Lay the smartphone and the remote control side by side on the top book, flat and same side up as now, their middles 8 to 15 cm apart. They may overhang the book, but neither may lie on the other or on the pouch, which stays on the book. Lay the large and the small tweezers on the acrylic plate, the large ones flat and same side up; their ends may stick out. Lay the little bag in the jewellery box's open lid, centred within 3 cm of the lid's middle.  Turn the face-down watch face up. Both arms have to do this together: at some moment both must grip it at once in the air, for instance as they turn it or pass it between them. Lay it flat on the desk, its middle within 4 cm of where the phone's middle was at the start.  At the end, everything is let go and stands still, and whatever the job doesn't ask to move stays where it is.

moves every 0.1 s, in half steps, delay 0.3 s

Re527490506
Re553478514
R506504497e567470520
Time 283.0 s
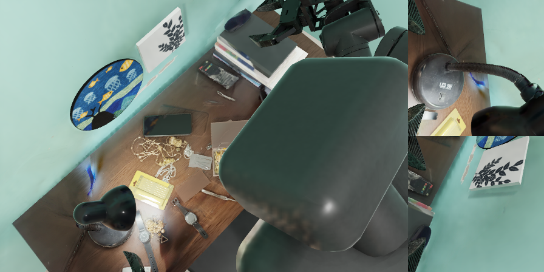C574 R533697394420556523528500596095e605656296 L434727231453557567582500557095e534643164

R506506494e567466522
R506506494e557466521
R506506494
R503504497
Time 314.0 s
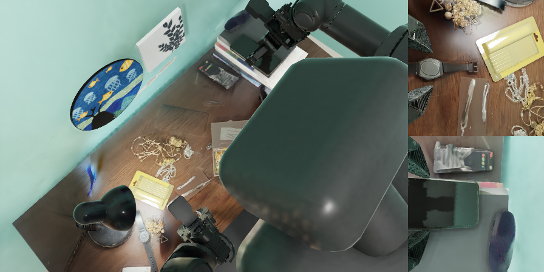C574 R545732390475594521565500576078e613643327 L491750256478594526575500566051e467646175

R497498503 L498502496
R497498503
R497498503
hold
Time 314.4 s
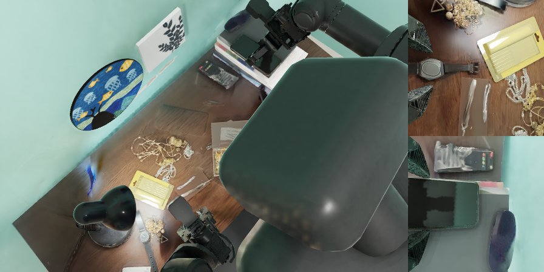C574 R545732390475594522565500576078e613643327 L492750255478594526575500566051e467645175

hold
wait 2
R500500500500502500514
R500498500500502500513
R500498497499500501511
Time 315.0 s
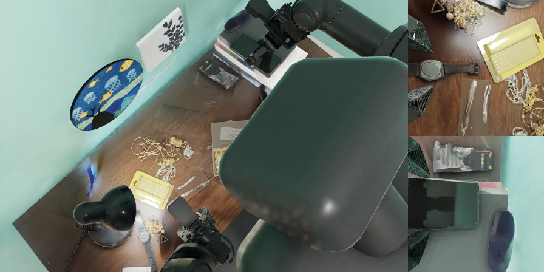C574 R545732390474594522565500576078e613643327 L491750255478594526575500566051e467645175

R500500497499500501506
R500488497
R497476494
R471460489504498498477
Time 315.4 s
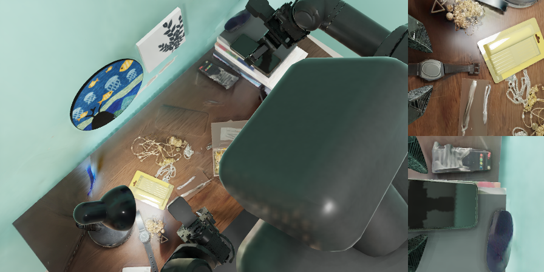C574 R544731391474594522565500576090e613643327 L491751255478594526575500566051e467645175

R450450480507498498477e480512500
R424460475509498503480e470518499
R427480478508496500490
R423490468506496500500
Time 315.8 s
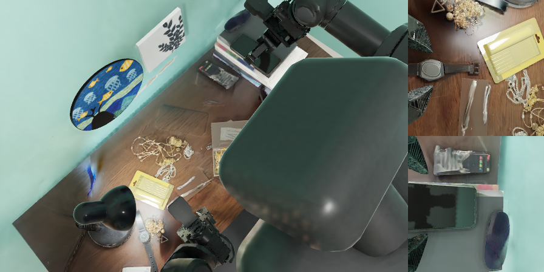C574 R540725388476594524565497576076e611645326 L491751255478594526575500566051e467645175

R447490480
R447506480503498503500e480508503
R444520480507498498500e477508503
R440526473507496498500
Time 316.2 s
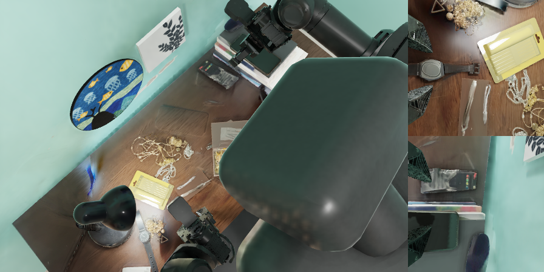C574 R527722384476593529564493577067e603649326 L491751255478594526575500566051e467645175

R450542480506496500500
R463560487506496500500
R474564489506498497500
R484538490
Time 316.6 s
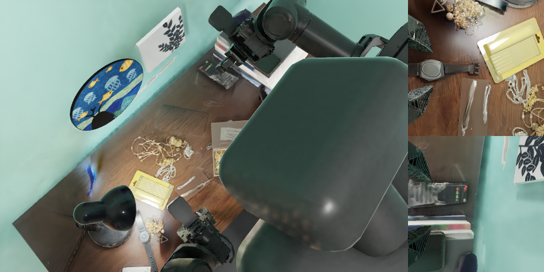C574 R517727381476591534562488577067e598651325 L491751255478594526575500566051e467645175

R491530495500498500500
R496532507e500496506
R503536503501498499500
R502528504
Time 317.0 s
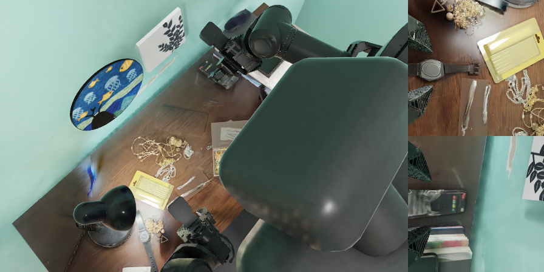C574 R514736380476590536562485577067e596652325 L491751255478594526575500566051e467645175

R501524501503500500500
R500518503
R500516497
R500514497
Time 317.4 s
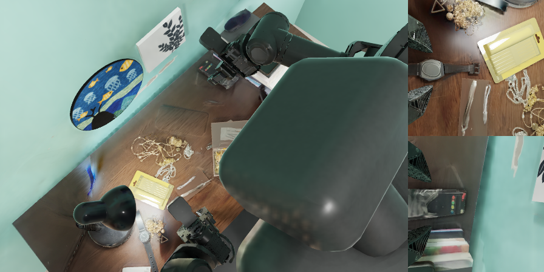C574 R514742381476589538561483577067e595652325 L491751255478594526575500566051e467645175

R500512500
R500514500
R500514500
R499508499
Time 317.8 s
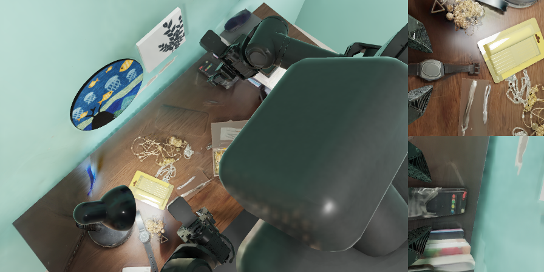C574 R514745381476589538561483577067e595652325 L491751255478594526575500566051e467645175

hold
hold
hold
hold
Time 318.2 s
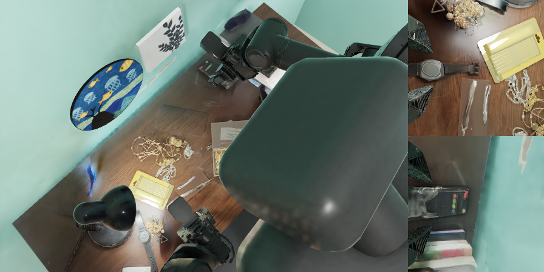C574 R514746381476590538561483577067e594652325 L491751255478594526575500566051e467645175

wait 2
R501512501 L500504500
R500524503 L500508503
R503532500 L503510506
R500532500 L504510507
R501520499500500497460 L503506506500500500460
R501506499501500499460 L503502503500500500460
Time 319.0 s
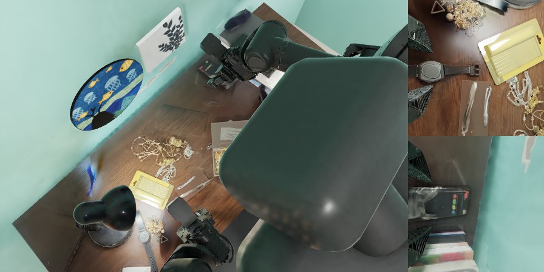C574 R514750382476589538561484577067e593653325 L491752255478594525575500566051e467646175

R499498501500500500460 L503500503503500500460
R504502498500500500460 L503500503500500500465
R504502498500500500460 L504500498500502500465
R504502498500500500460 L504500501500502500465
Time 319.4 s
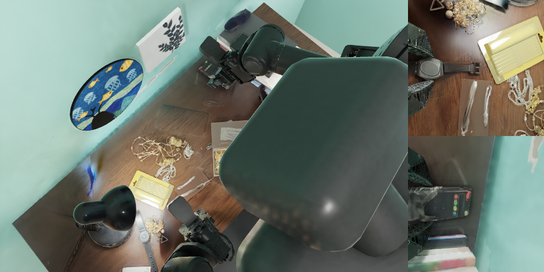C574 R514752382476589538561483577055e592653325 L491753256477594526575500566036e467646176

R503496497 L501490501501500499490
R503490497 L501480501
R500472497 L506466508508498494490
R497458497 L509454517515494490490
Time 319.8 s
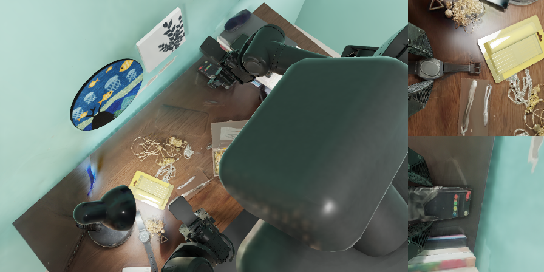C574 R514752381476589538561483578055e593653325 L492752255478594526575500566036e467646175

R497444494 L515454519521492484490
R498436490 L520456525526490478490
R501430493 L522460526528488477490
R504430496 L523462528529488478490
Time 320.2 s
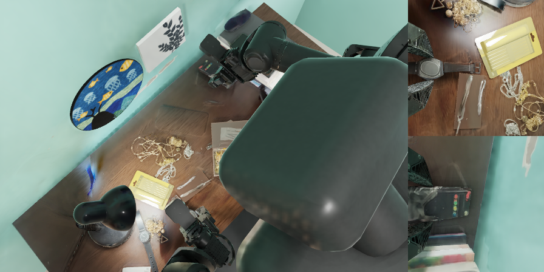C574 R514745380477590538561483578055e595653324 L494744258484593534572488568036e466642171

R511430503 L526464528529488478490
R516432507e511498494 L526464528528490477490
R526440516501502501490 L522466532528490477490
R529450519 L515468536528488477490e521498481
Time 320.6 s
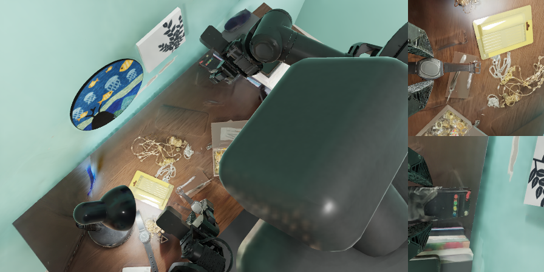C574 R515732378477590537561484578055e598652323 L499736265495585553562461568036e466638165

R542468529 L512474539528488477490e525504485
R550480537e545466529 L509478542528486477490
R558490541501502499490e553458534 L510478545529488478490
R566498547 L510478545529488478490
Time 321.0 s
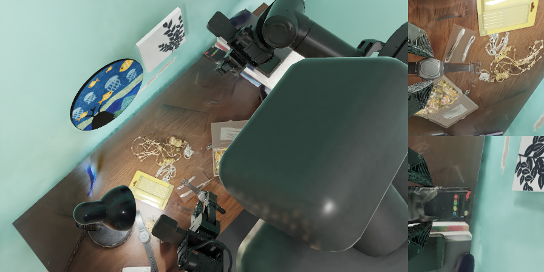C574 R522722382476590537561485577055e604649325 L503729274505570572546435560036e469638162

R566500547 L508480544528488477490
R566500544 L510478545528488477490
R565500545503502497490 L507478545529488478490
R565502545 L508478546529488478490
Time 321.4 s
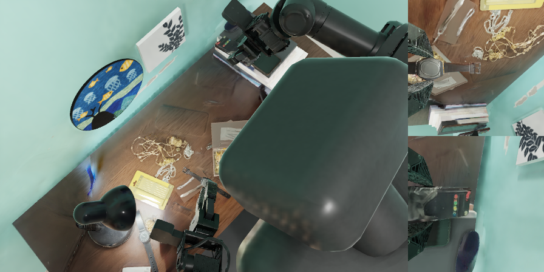C574 R532721389476590537562484577055e612643329 L505724282509553584530418549036e473641163

R563502544 L507478545526488478490
R566500544501502499490 L507476548529488478490
R565506542 L508478546529490478490
R562512540 L510480545526490478490
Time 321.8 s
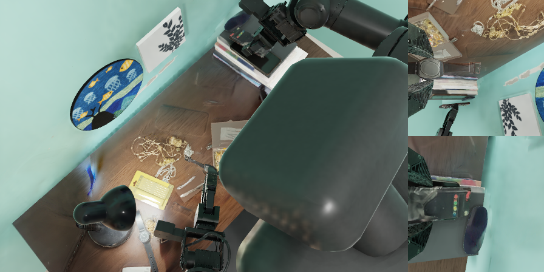C574 R545721398476589538562484577055e620635331 L507718293508530595510405529036e479647167

R540508525 L504488528515494487490e532520516
R533512520 L503488525514494488490e530518518
R526516522 L501486528519492485490
R533518520500502497490 L508486530518492487490
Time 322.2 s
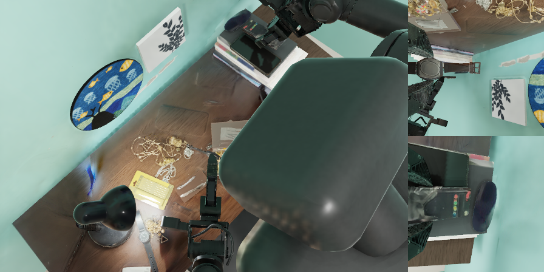C574 R554723404478590538562483576055e624630332 L509714300506514599497401515036e484652172

R519510512 L500494520510496493490
R512508511 L500492517510496493490
R507508510 L499490518511496491490
R507508510 L503490520510496493490
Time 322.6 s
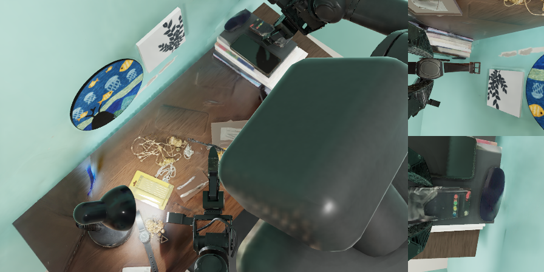C574 R559726407478590538563483576055e625629333 L510712305502502600487401502036e489656176

R506506508 L500492517508496494490
R504506510 L499492516508496494490
R503502508 L497494511506498497490
R500502506 L499494510506498497490
